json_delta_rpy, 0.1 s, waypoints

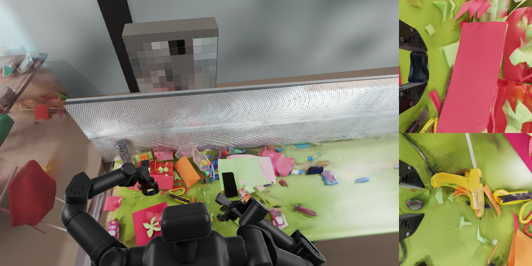R 272 -171 63, 23 39 -89, 85 -52 -1, 39. L 428 232 54, 3 1 -100, 14 -99 -1, 50. Camera -117 -53 1264, 63 -2 -77, -7 -100 -3

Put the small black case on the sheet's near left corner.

{"right": {"position": {"x": -0.3, "y": 1.1, "z": -0.3}, "rotation": {"roll": 0.2, "pitch": -0.5, "yaw": -0.6}, "grip": 0.35}, "left": {"position": {"x": -55.2, "y": 10.4, "z": 39.0}, "rotation": {"roll": -0.1, "pitch": -0.3, "yaw": -6.5}, "grip": 0.35}}
